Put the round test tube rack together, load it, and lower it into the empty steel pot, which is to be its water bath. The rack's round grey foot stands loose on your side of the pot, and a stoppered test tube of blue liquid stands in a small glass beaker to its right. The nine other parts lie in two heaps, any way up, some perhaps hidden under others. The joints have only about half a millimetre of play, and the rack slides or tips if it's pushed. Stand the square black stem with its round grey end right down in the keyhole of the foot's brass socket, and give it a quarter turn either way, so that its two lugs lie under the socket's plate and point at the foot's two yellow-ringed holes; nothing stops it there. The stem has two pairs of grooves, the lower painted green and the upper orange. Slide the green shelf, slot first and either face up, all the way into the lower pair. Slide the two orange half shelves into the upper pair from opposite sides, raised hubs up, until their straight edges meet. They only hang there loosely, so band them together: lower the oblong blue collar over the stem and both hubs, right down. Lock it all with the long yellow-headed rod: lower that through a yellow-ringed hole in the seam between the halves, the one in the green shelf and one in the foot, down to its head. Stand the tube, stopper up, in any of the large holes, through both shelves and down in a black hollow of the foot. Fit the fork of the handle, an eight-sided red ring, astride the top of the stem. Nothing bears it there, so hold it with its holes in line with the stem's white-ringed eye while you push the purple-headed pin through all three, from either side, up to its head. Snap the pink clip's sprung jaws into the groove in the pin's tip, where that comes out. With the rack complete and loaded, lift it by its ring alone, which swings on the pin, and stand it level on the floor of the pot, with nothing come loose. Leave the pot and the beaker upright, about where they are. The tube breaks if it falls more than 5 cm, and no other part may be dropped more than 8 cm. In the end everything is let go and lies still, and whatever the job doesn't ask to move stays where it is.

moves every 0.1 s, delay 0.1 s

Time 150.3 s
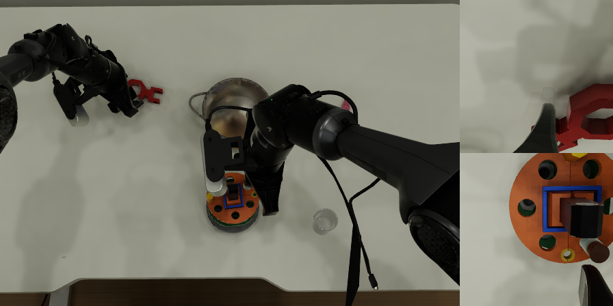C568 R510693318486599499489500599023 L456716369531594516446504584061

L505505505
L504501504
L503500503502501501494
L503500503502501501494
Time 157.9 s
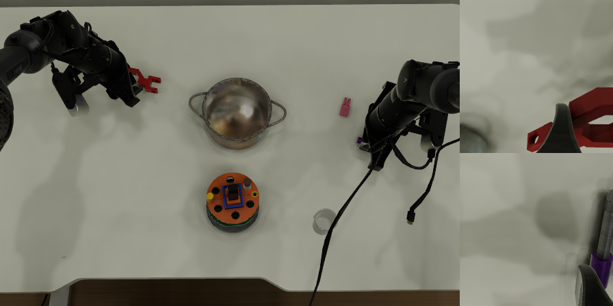C568 R567717343488599501471498404027 L458708371530594518446501584046

R495510504
R495504504
R496501504
R496501504
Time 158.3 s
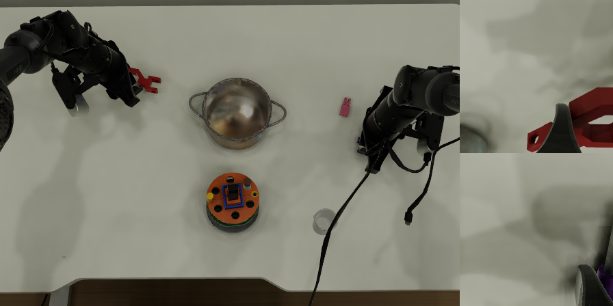C568 R567720343488599501471498404027 L458708371530594518446501584046

R496502504
R496502504502499500494
R496501504502499500494
R497501503501499500488
R497501501500499500488
R497501501500499500490
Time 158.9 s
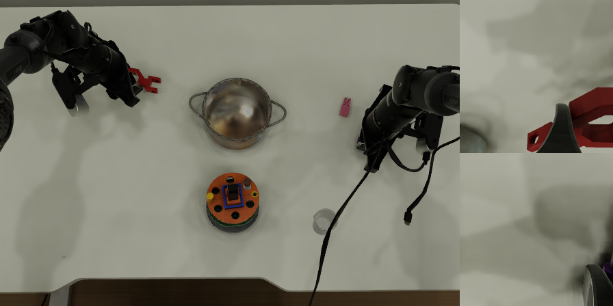C568 R566720344488599503471499404016 L458708371530594518446501584046

R498501501500499500492
R499501501500499500493
R499501500500499500495
R499501500500499500495
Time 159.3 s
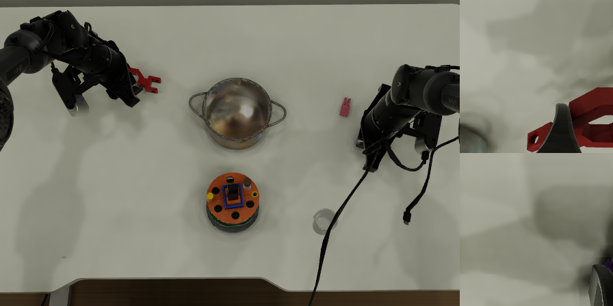C568 R566720344488599503471499404011 L458708371530594518446501584046

R500499500500499500504
R500496499
R500490499
R500484499
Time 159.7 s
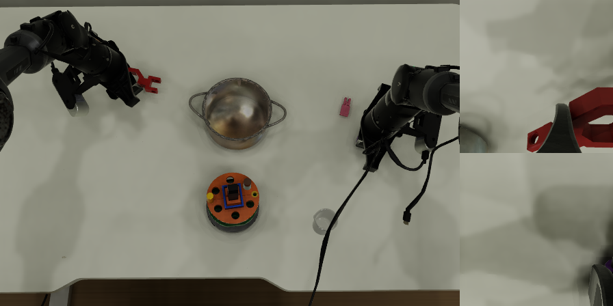C568 R566720344488599503472499404012 L458708371530594518446501584046

R500478499
R500472500
R501471500
R502472500
R502478500
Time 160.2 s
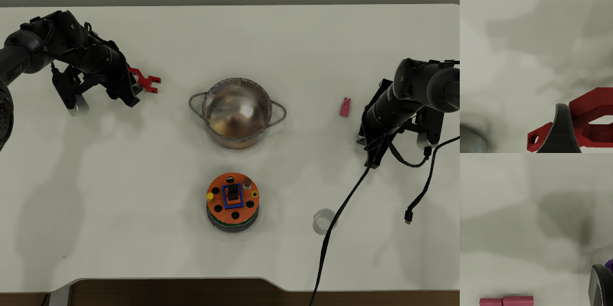C568 R565715344488599503472499404012 L458708371530594518446501584046

R502483500
R502487501
R502488501
R502488501
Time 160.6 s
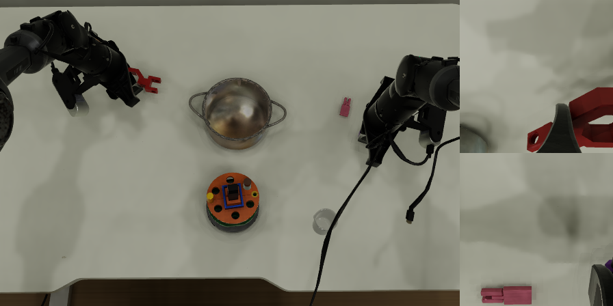C568 R565713344488599502472499404012 L458708371530594518446501584046

R502488501
R502491501
R501495501
R501498500
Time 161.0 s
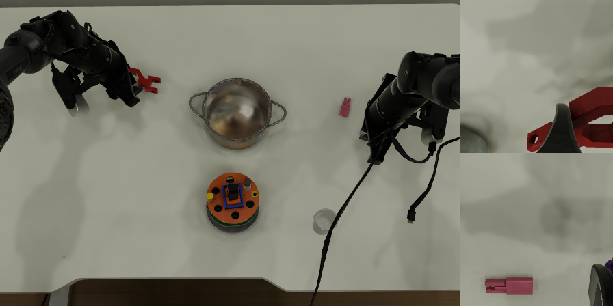C568 R565711344488599503472499404012 L458708371530594518446501584046

hold
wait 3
R500501497500493499500
R501502494500486498500
R502503488500474497500
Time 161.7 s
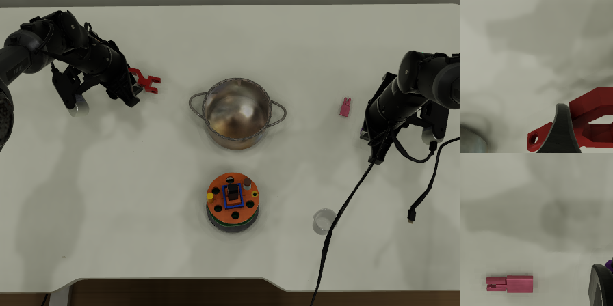C568 R566710344488599503474500403012 L458708371530594518446501584046

R504505483500466497500
R504507478500457496500
R504508476500453496500
R504507476500450497500
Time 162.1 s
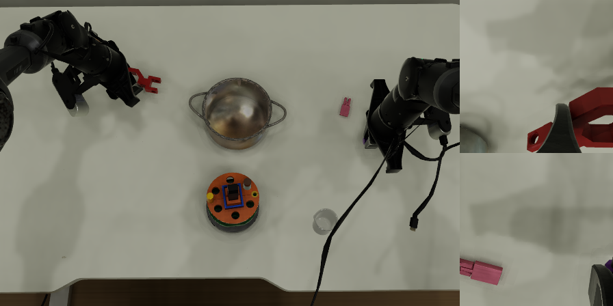C568 R567711340490600499511500401012 L458708371530594518446501584046

R504506478500449497500
R504506478500449498500
R504506478499448498500
R504506478499449499500
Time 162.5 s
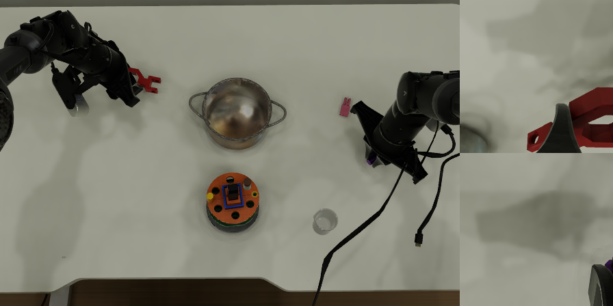C568 R568712332494600493561498421012 L458708371530594518446501584046

R504505478499450500500
R504505480499454501500
R503506482499457501500
R502509486499466501500
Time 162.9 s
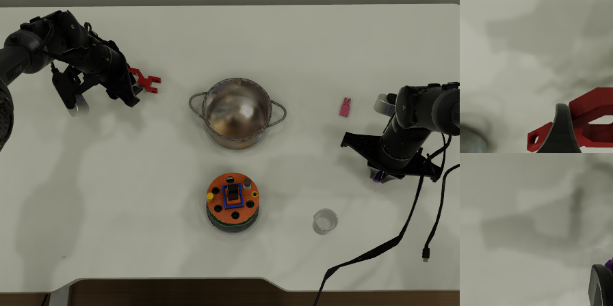C568 R569713326497599489593498463012 L458708371530594518446501584046

R502511489499474501500
R501514493500484501500
R501517495500490500500
R500518495499495500500
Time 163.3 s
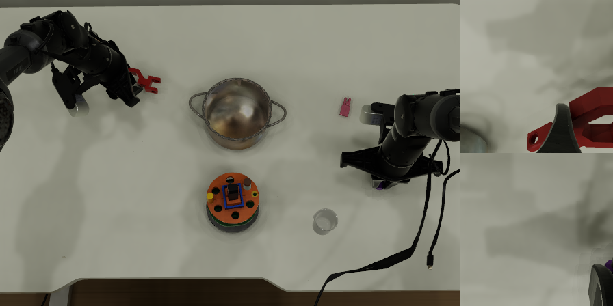C568 R569715323499599488599500489012 L458708371530594518446501584046

R500516495499497500500
R500512496
R500509496
R500508496499499500514
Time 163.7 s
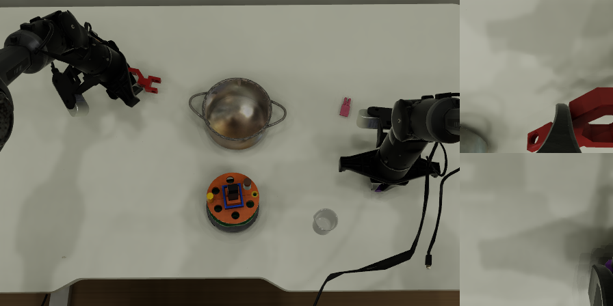C568 R569718323499599488600500491012 L458708371530594518446501584046

R500507495499499500512
R500507495499499500508
R500507495
R500506496
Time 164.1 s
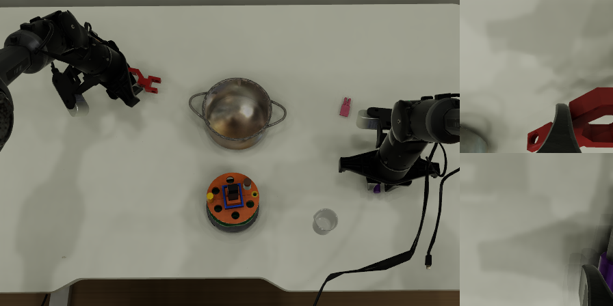C568 R569718323499599489600500492023 L458708371530594518446501584046

R500504497
R500497499
R500491501
R500483502
